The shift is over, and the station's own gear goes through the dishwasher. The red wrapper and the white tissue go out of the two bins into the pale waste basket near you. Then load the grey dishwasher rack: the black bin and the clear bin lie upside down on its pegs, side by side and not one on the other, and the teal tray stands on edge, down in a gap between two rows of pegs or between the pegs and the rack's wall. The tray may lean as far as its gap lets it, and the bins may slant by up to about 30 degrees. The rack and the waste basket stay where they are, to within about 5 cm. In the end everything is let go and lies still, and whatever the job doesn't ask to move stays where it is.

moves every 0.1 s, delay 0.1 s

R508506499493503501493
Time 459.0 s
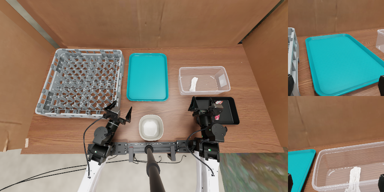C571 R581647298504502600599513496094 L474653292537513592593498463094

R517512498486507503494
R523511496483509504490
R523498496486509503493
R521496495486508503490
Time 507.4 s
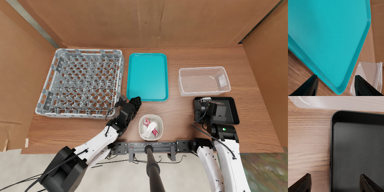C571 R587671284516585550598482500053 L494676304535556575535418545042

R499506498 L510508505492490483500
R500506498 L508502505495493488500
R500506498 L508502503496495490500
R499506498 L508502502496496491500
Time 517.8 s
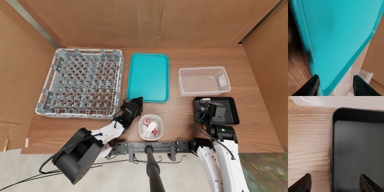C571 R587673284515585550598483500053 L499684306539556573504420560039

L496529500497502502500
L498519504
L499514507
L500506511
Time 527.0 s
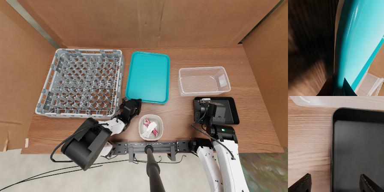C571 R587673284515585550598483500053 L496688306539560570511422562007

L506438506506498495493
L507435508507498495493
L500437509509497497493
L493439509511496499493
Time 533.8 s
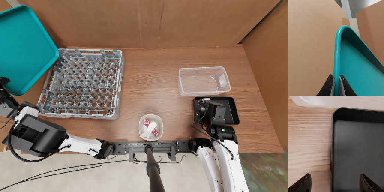C571 R587673284515585550598483500053 L342586312463442573582516555007

L488497495505499497493
L488497495505499496493
L488497495505499496493
L488497495505499496493
L488497495505499496493
L488497495505499496493
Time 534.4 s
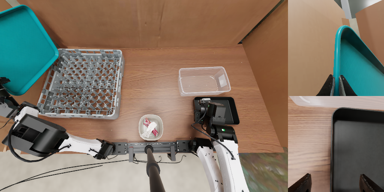C571 R587673284515585550598483500053 L342586312463442572582516555007

L490499494504499496493
L492500495504499496493
L495500497503499497493
L496500498502500498493
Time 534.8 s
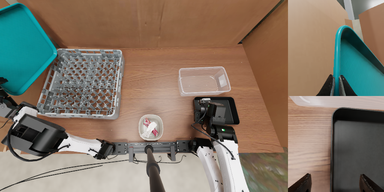C571 R587673284515585550598483500053 L340585311462441571582514556007

L497500499
L498500499
L498499499
L498499499
L498499499
L498499499
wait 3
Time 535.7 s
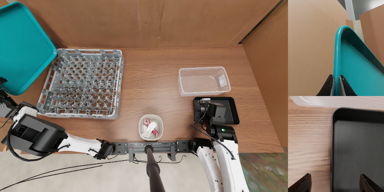C571 R587673284515585550598483500053 L339585311461440570582513556007

hold
hold
hold
hold
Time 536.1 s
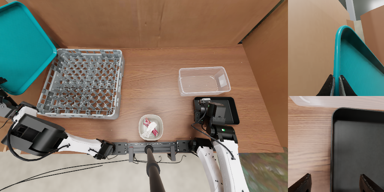C571 R587673284515585550598483500053 L339585311461440570582512556007

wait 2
L503502505500501500493
L505503511500502499493
L500515514499503497493
L495525515497502496493
L491534516496502494493
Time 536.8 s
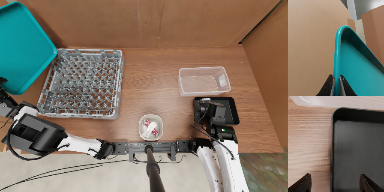C571 R587673284515585550598483500053 L338587311460441570582510556007

L490538516496502493493
L492536514496502494493
L494533512496502495493
L502522505497501498493
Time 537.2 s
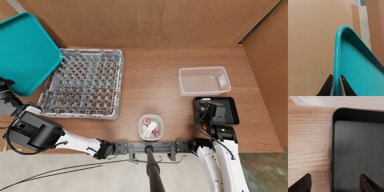C571 R587673284515585550598483500053 L333599314455447572583506556007

L509513498498500501493
L513517493497499500493
L512530492496499497493
L511537489494499494493
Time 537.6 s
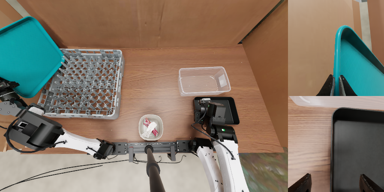C571 R587673284515585550598483500053 L333605314454448572583505556007

L510536486494500493493
L510538482493501490493
L513539482491503489493
L515531490491505492493
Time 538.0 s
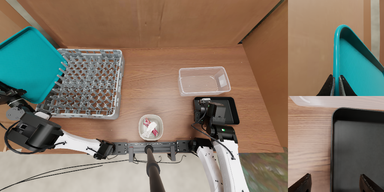C571 R587673284515585550598483500053 L332616306445454570579498561007

L516535492490506491493
L515543491489507488493
L515540493489507489493
L513544495489508487493
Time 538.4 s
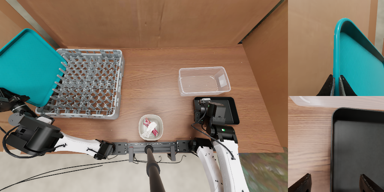C571 R587673284515585550598483500053 L332623300440461570578493562007

L514545497489508487493
L514546497489508486493
L515539501490508489493
L516538503490509490493
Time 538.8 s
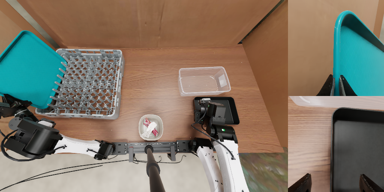C571 R587673284515585550598483500053 L331630296437469571577488563007

L516538505491509490493
L516539505491509490493
L517539506491509490493
L517539506491509490493
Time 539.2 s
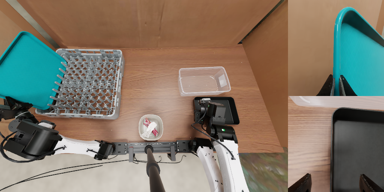C571 R587673284515585550598483500053 L330633293435473571576485563007

L517539506491509490493
L517539507491509490493
L517540507491510490493
L518538508491510490493
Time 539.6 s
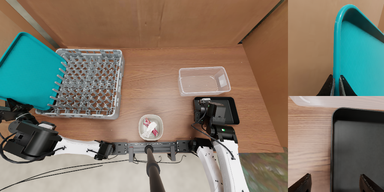C571 R587673284515585550598483500053 L329635292434476572575482563007

L519536509491509491493
L519534510492509492493
L520532511492509493493
L520532512492509493493
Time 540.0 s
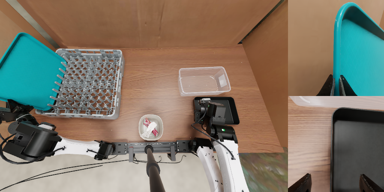C571 R587673284515585550598483500053 L329637291434478572575481563007

L520531512492509493493
L520531511492509493493
L520531511492509493493
L520531511492509494493
L520531512492509494493
L520531512492509494493
L520531512492509494493
L519531511492509494493
L519531511492509494493
L520531512492509494493
L520531512492509494493
L520531512492509494493
L520531512492509494493
L519531511492509494493
L518527511492509495493
L517519513494510497493
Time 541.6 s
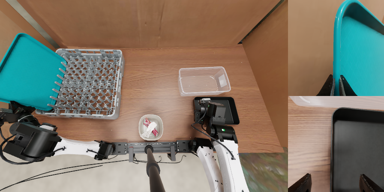C571 R587673284515585550598483500053 L330640290433482572574479564007

L517516513494510498493
L517516513494510498493
L517516513494510498493
L517516514494510498493
L517516513494510498493
L516516513495509498493
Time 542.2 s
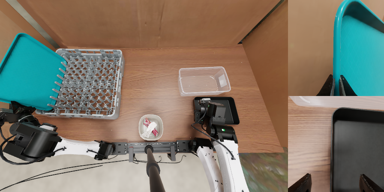C571 R587673284515585550598483500053 L330640290433482572574479564007

L515516513495509498493
L515516513495509498493
L515516513495509498493
R500514504 L512513510496508498516
R501529507 L509510507497506499516
R501534502497501500500 L508508506498505499512
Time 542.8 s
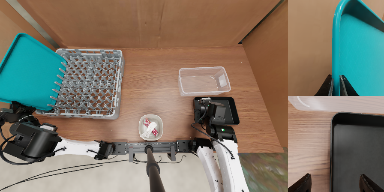C571 R587673286515583553598482499053 L330641290433484573575480563015

R501538497495502500500 L502499501500501501523
R502535501 L498495497501498501522
R502535499497502500500 L505496489502498502517
R501533495496502500500 L513497481502498502508
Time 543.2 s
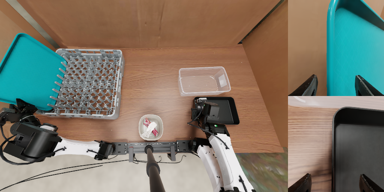C571 R588684288516584552598482499053 L331642291434485574575479563045

R501522494497502500460 L513497484
R501513494498502500460 L507493489
R501506496499501500468 L504488495
R501505496499501500486 L503489497
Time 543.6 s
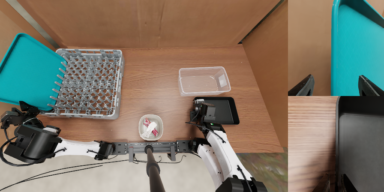C571 R588690288516585550598482499008 L334644287433485572574479564050

R500505496 L503490497
R499505496 L503490497
R499505496 L503490497
R499491495 L512491487501501502505
R499478495 L521492478501501502505
R500464498 L529480468501501502511
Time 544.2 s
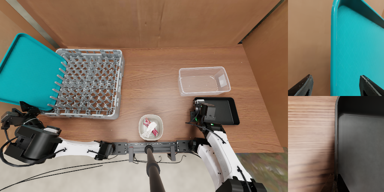C571 R588690286516586548598482500003 L335644285432485572573479565053

R500454506503501500498 L533469466501502502509
R502455512507501499498 L525471478502503503500
R503462514508501498498 L515483492501504502500
R503472510505501498498 L507499501501504499500
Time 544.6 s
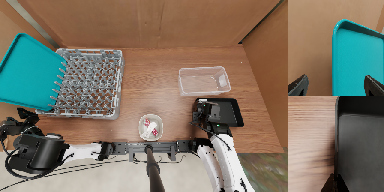C571 R587680284514588546599484500003 L343636275431482570573481566063

R502477507504501499498 L505502501501503498500
R503477508504501498498 L504501500
R503477508505500498498 L504501500
R503477509505501498498 L503500500
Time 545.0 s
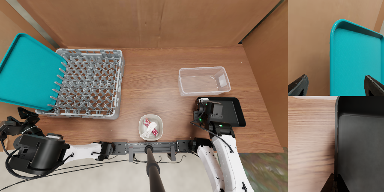C571 R587677284514588545599484500003 L343636275432482571573480565063

R503478508505501498498 L503500500
R503481508504501498498 L503499499
R503484507504501498498 L502499499
R503485507504500498498 L502499499
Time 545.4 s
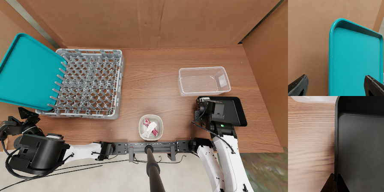C571 R587675284514588546599485499003 L344636276432483572574479564063

R503486507504501498498 L502499499
R503486507504500498498 L502499499
R503486508504501498498 L502499499
R503486508504500498498 L502499499
R503486507504500498498 L502499499
R504486507504500498498 L501498499
R503486507504500497498 L501498499
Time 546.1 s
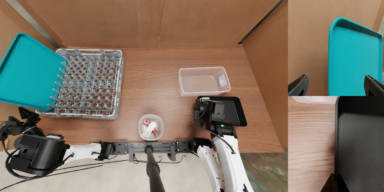C571 R586674284514588546599485500003 L344636276433483572574479564063

R503486507504500497498 L501498499
R504486507504501497498 L501498499
R505486507504501497498 L501498499
R505486507504501497498 L500497499
R505486507504501497498 L500497499
R504486507504501497498 L500497500
R504486507504501497498 L500497500
R504489506504501497498 L500497500
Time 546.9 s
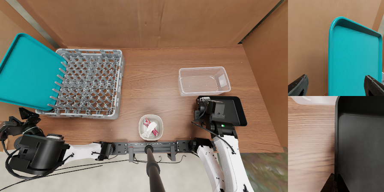C571 R586674285513587547599485499003 L344637276433483572574478564063

R504491504503501497498 L500497500
R504491504503501497498 L500497500
R504492504502501498498 L500497500
R504492504502501498498 L500497500
